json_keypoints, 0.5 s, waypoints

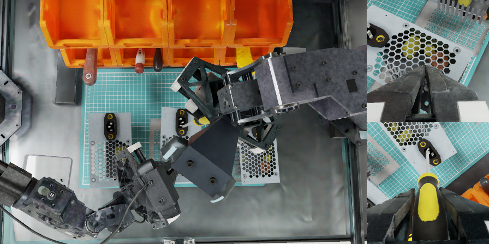R -71 -47 308, 2 25 -97, 59 78 21, 25. L -146 8 165, 43 -62 -66, -87 -47 -12, 0. Camera -161 1 806, 16 -2 -99, -2 -100 2
{"right": {"points": [-72.8, -76.5, 424.7, -83.8, -64.5, 303.7, -57.2, -29.3, 313.2]}, "left": {"points": [-197.4, 82.8, 243.7, -154.8, 3.5, 163.8, -137.3, 12.9, 166.2]}}

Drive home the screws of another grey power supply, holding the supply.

{"right": {"points": [-76.9, -77.2, 421.5, -70.5, -57.3, 302.9, -79.2, -39.8, 307.1]}, "left": {"points": [-196.7, 82.3, 242.1, -153.7, 4.4, 160.9, -136.4, 14.0, 163.4]}}
